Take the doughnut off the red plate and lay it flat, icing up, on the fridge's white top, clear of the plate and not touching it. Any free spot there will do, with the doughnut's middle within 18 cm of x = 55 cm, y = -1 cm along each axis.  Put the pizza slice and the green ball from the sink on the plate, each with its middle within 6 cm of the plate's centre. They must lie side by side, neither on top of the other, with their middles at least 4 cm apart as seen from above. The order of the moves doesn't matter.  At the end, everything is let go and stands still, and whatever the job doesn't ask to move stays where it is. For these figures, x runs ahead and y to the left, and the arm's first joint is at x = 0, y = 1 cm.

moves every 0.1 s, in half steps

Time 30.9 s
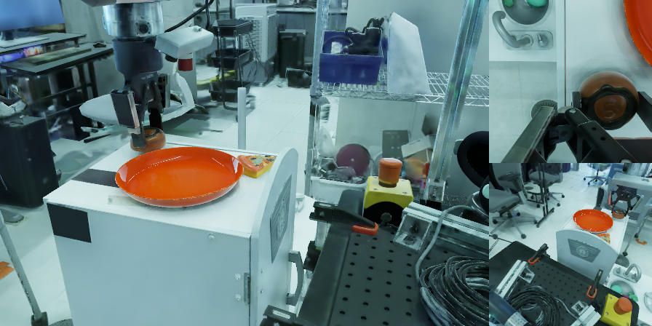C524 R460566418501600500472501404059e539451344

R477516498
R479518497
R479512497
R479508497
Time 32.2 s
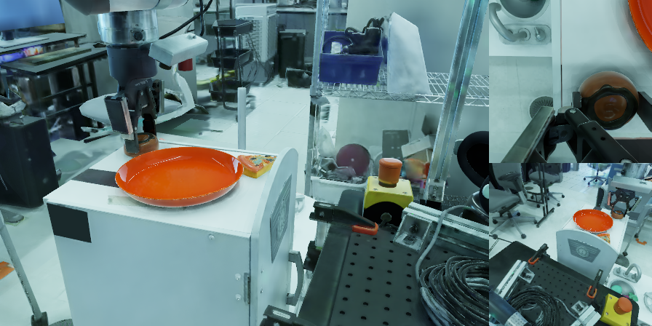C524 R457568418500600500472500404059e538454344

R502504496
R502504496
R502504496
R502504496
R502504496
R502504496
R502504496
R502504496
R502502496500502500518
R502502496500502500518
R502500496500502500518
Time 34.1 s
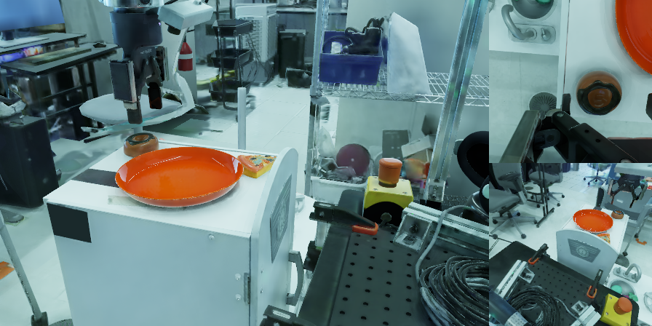C524 R462555416500600502479502402077e545445341

R606482456496490500500
R604490455497488501500
R604492455497488501500
R612490452499486502500
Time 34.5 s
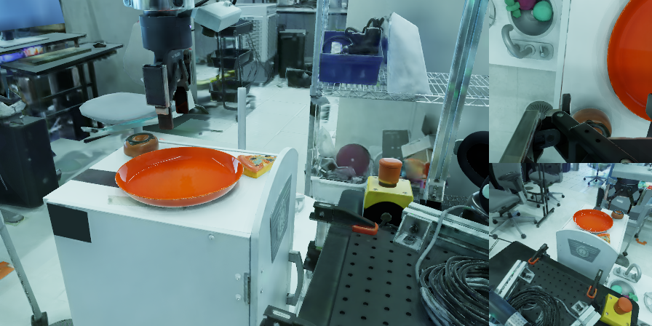C524 R474556412502600502483502401077e553438339

R592486458496488503500
R594486452496488505500
R597488452495488506500
R604490451496486505500
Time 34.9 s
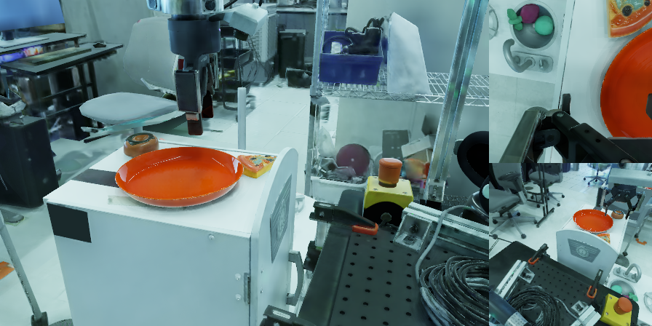C524 R486557409503600503488503401077e561432339

R588492452495488506500
R580492450493490505500
R569492454492492507500
R561492456495494506500
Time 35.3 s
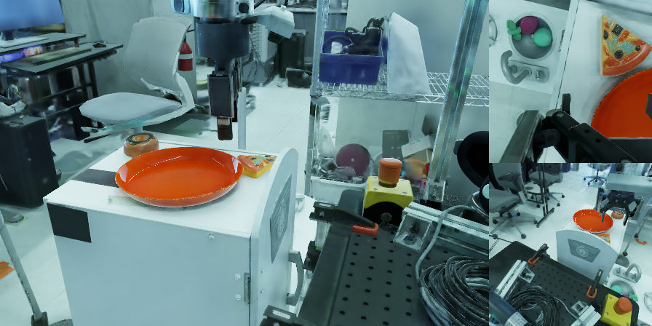C524 R496558405503600502493503400077e571427341

R553492459495496506500
R546492460495498506500
R538492463495498506500
R535492466495498506500
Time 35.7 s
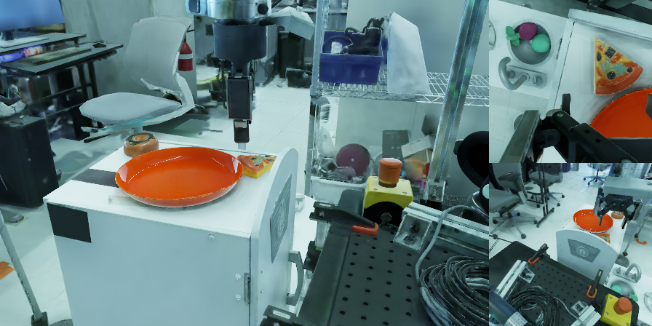C524 R501558403503600503495503400077e577425344

R531494468495498506500
R528494469495498506500
R528494469495500506500
R523494471495500506500
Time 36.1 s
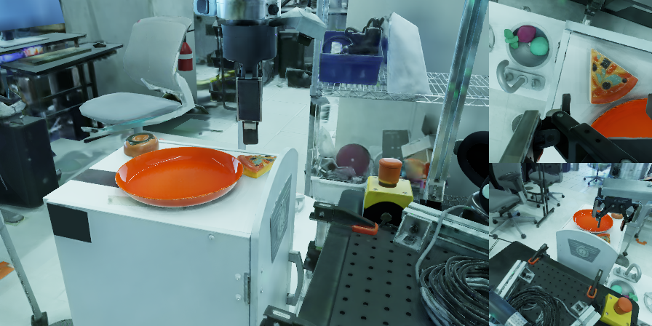C524 R504558402502600502496502400077e581424346

R517494475495500506500
R513494477495500506500
R511494481496500505500
R511494481
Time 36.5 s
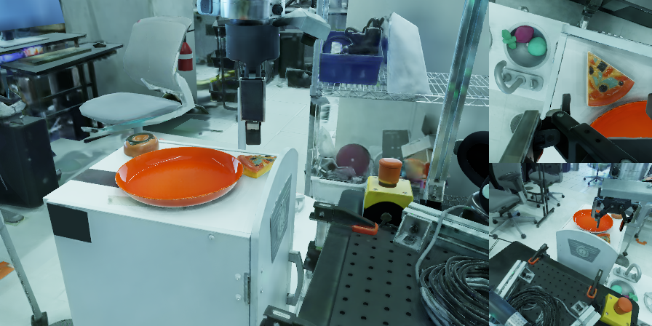C524 R505558401502600502496502400077e583423347

R510494480
R507494481496500505500
R503492486497500505500
R500492491
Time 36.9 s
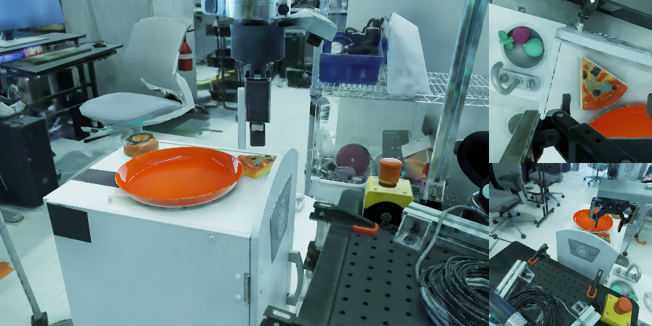C524 R506558399501600501496501400077e587423348

R497494496
hold
hold
R500502504
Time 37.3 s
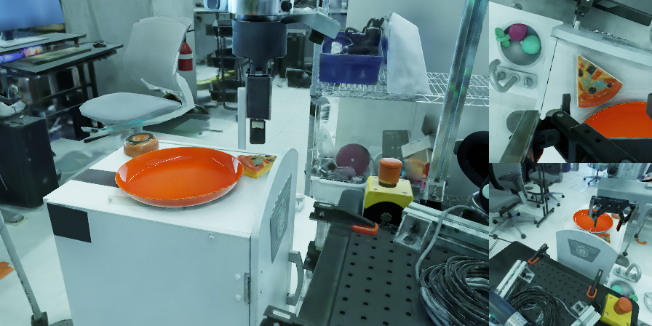C524 R506557398499600500496500400077e589422350

R500504504
R500504504
R500504504
R500504504
R499504506
R500502504
R500502504
hold
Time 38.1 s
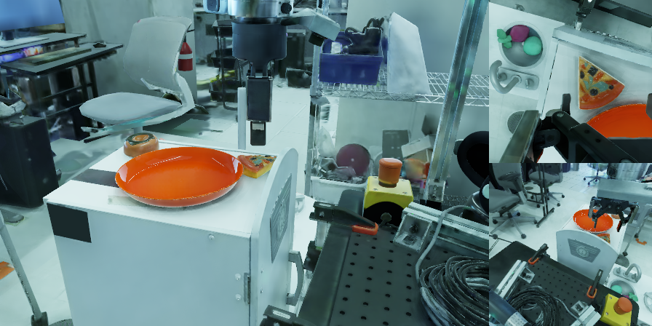C524 R506558399500600500496500400077e588423349

hold
R497498501
R497496501
R497496501
R498516499
R499532497
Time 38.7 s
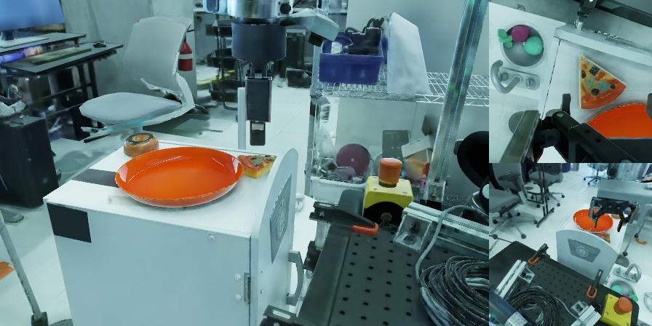C524 R506558399500600501496501400077e587423349

R499544497
R502548496
R504546497
R505540498
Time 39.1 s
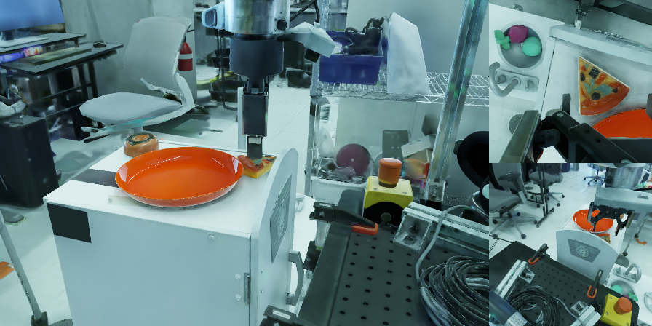C524 R505563398500600501494501400077e580424345

R505534498
R505530498
R507528499497494501500
R506528501496494503500
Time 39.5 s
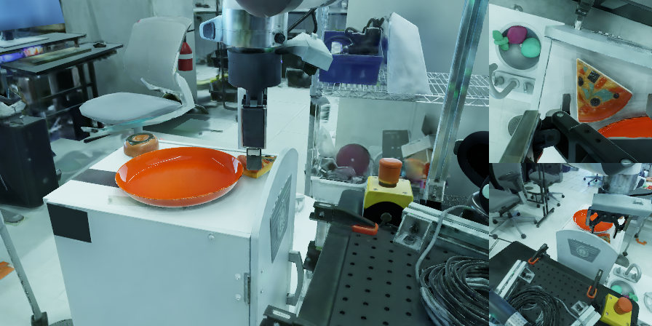C524 R505567398501600501495501400077e575425343

R508522502
R507516504
R508510502
R506506501
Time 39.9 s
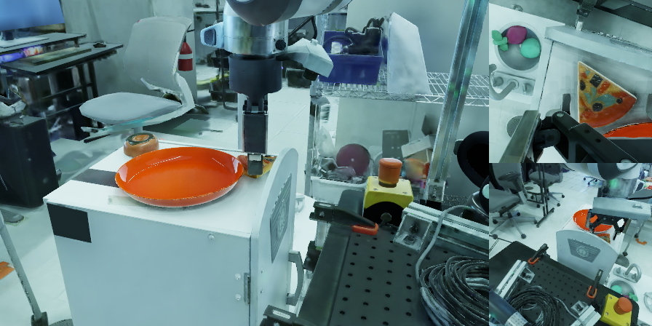C524 R505569398501600502496502400077e573426342

R504504500
R504504500
R504504500
R505504498
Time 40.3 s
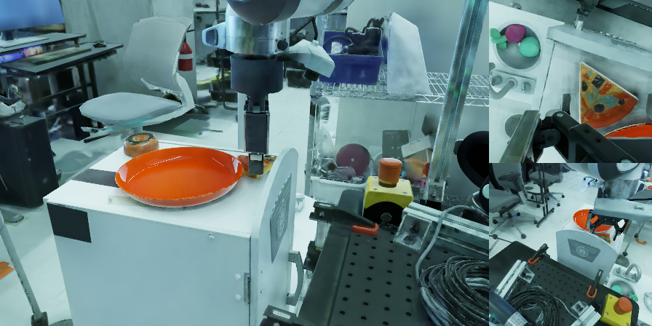C524 R506569398500600500497500400077e573426342

R504502497
R502500496
hold
hold
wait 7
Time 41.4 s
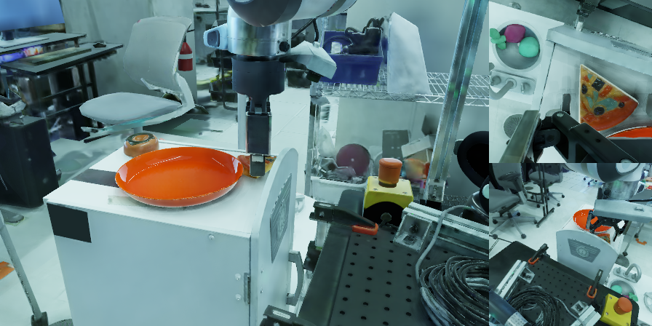C524 R506569398500600500497500400077e573426342

R499498497500502500460
R499500497500502500460
R501500498500502500460
R501500498500502500460
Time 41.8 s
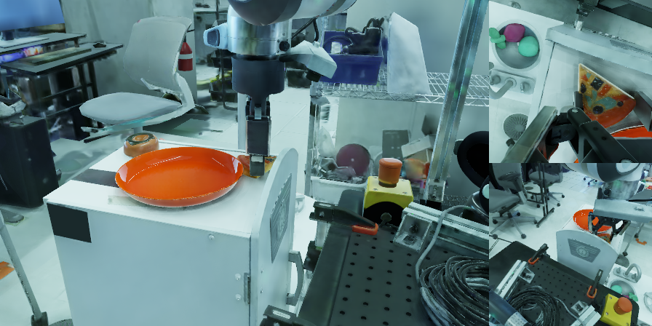C524 R506569398499600500497500400055e573426342

R501500498500502500460
R501500498501502498460
R500500500501502498460
hold
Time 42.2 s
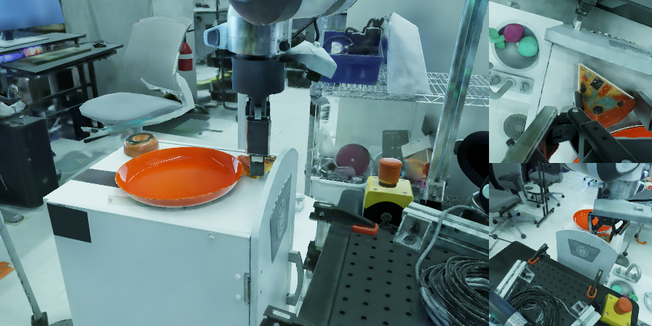C524 R506569398499600500497500400055e573426342

hold
hold
hold
R508498506
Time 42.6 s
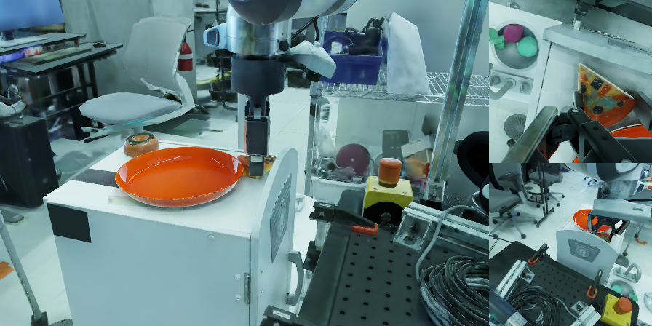C524 R506569398499600500496500400055e574426342

R513496506
R511482505
R508466502
R503432495497496501490
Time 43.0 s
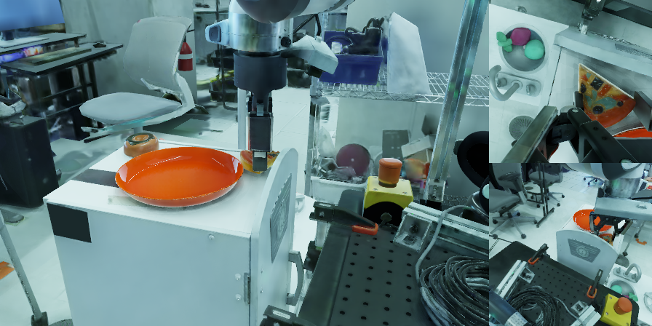C524 R507567400501600503497503400055e577425344

R501406489495494502490
R469396476492480503490
R440394468490466506490
R416424466492462503490
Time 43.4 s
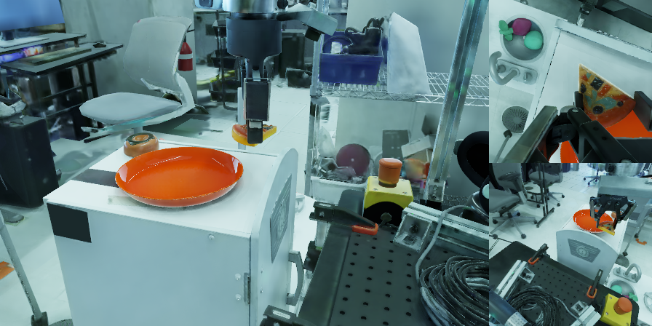C524 R503554397499600501506501400055e588423349

R407456468496458500490
R410484474500460496490
R408502480504460493490
R403510484506458492490
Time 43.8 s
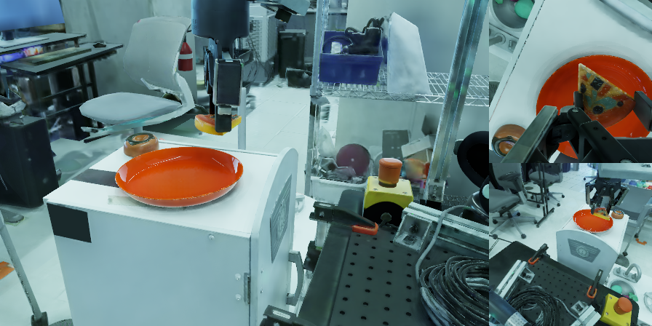C524 R491550391496600497524498403055e583423345

R404514487506460492490
R406530488506462492490
R411544490505464494490
R421552493504468493490
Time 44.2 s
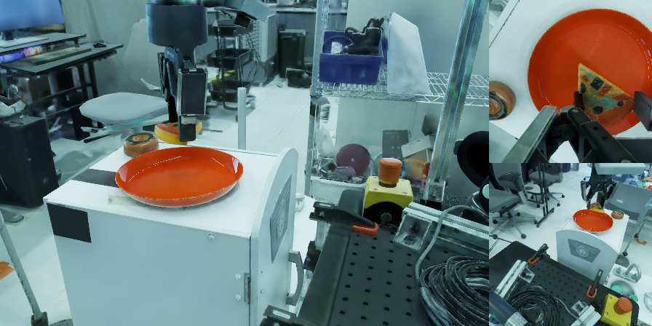C524 R478552386497600500540501408055e570427337

R445544500503476495490
R463550507501484494490
R476552508498490495490
R481552506497494496490
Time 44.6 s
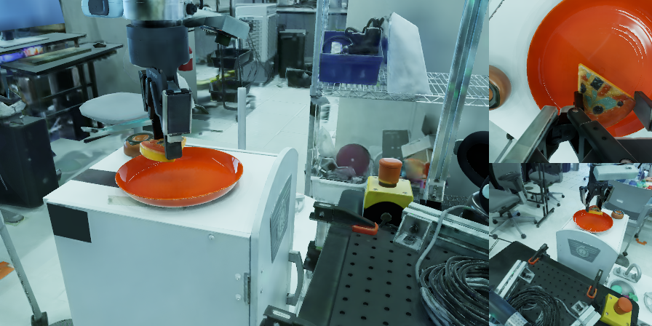C524 R474558386500600501545501411055e562431333

R484550506498494499490
R482546505498494499490
R480540504497494501490
R480538504499494502490
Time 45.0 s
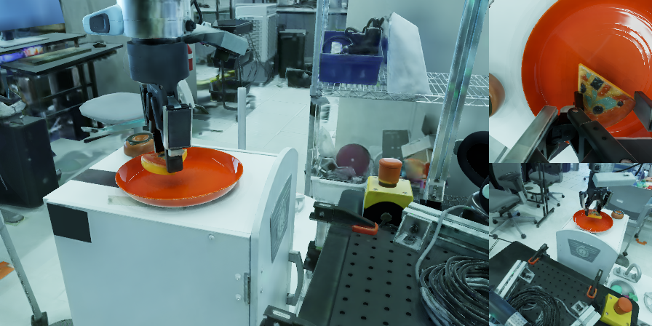C524 R474562386500600500545500411055e559433333

R481536506499494502490
R482536505
R483536503
R483530503
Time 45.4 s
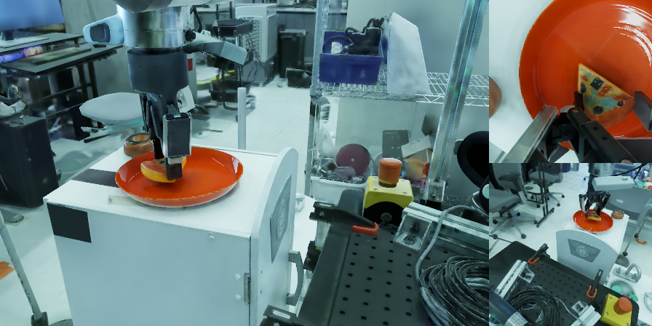C524 R474565386500600501545501411055e557435332

R484524506
R484520506
R484516506
R485516504
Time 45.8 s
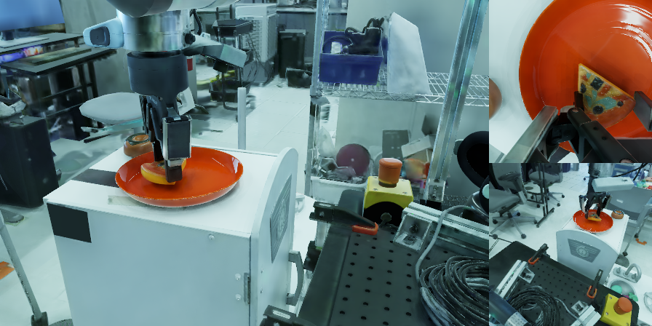C524 R473566386500600501546501411055e556435332

R485516504
R488516503
R491512505
R495508502
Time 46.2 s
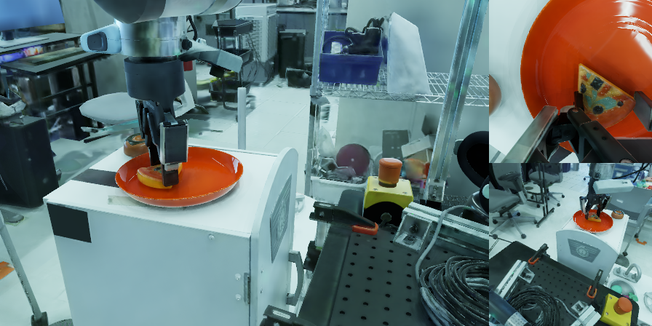C524 R472568387500600500547500412055e554436332

hold
hold
hold
hold
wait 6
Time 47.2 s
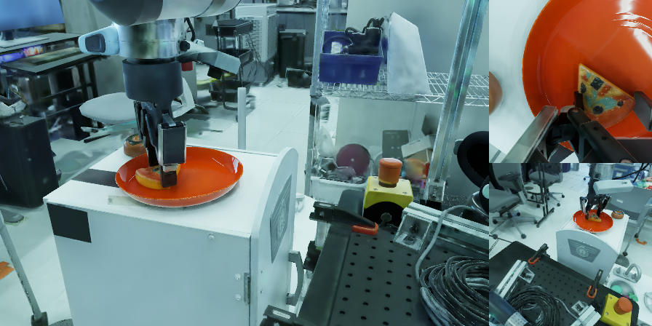C524 R471568387500600500548500412055e554437332

R503498499500500500522
R503498499500500500522
R503496499500500500522
R503492499500500500516
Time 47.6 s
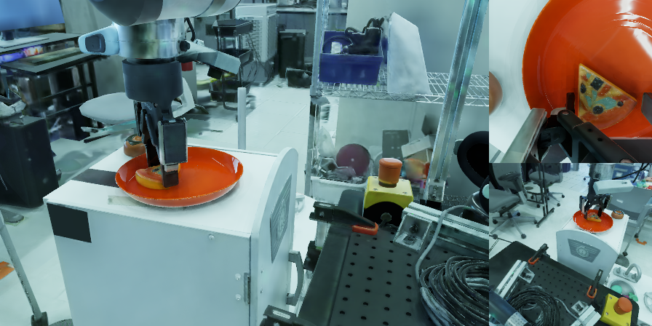C524 R471568387500600500548500412074e554437332

R503462499497500501508
R501430498494500504500
R514394518488500505500
R527368535486500506500
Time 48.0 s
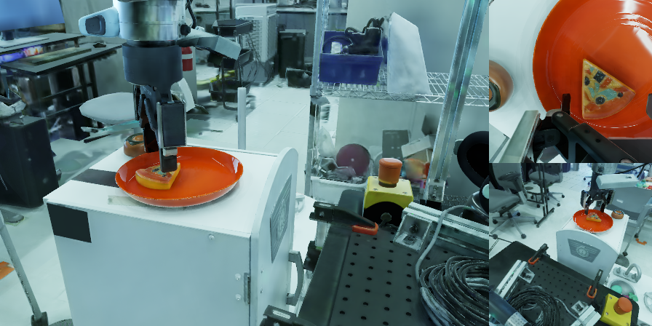C524 R471561389497600498547500412077e557434334

R542390556483500507500
R552424567484498506500
R557458575487498505500
R546482556490496502500
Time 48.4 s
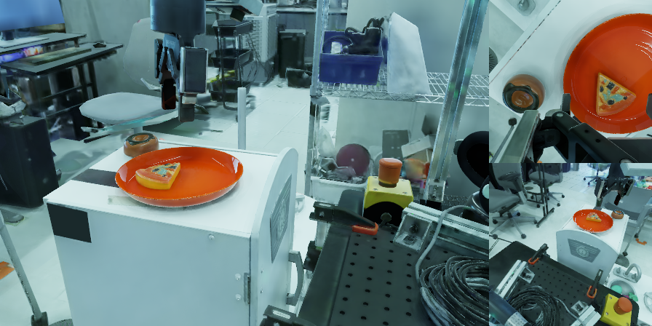C524 R477549401492599492546496411077e565429341

R543494552490496502500
R541496553489496504500
R543494563489498504500
R536494553490498502500
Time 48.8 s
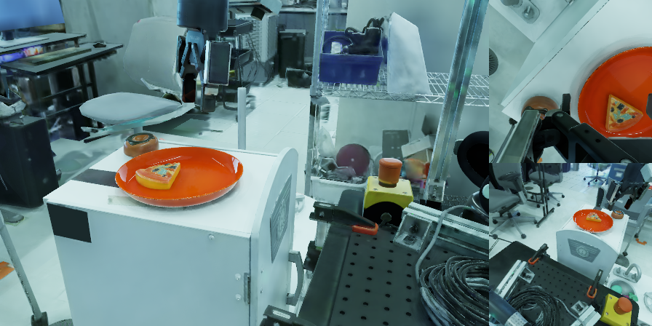C524 R483549410490599488547494412077e566429345

R536494560489498504500
R533494565489498504500
R534496577489498504500
R527498564493498501500
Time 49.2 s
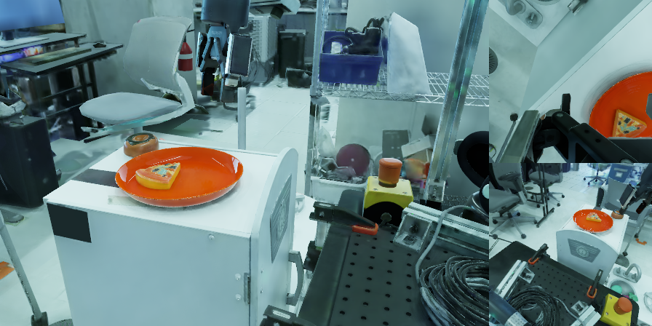C524 R490549420486598483547491412077e567430349

R528508567493498501500
R527516569491496500500
R530524575490496502500
R524522565491496500500
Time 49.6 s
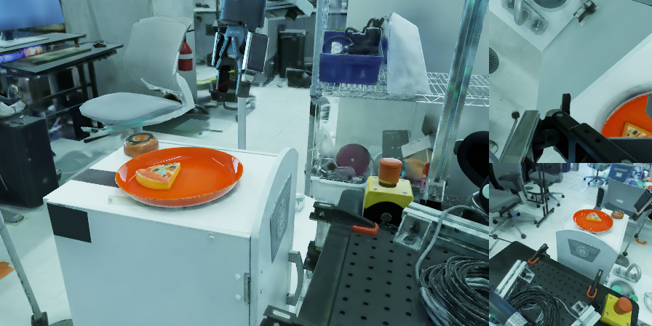C524 R496550430484596479547489412077e564432353

R525534563491498500500
R524542561490498502500
R527552564490496502500
R520546554493496501500
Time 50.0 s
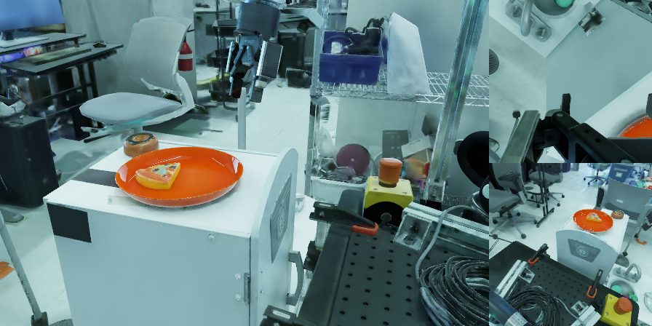C524 R501555438481595476547487413077e560436359

R520556550491496500500
R517564544490496502500
R518574545489496504500
R515564538490496502500
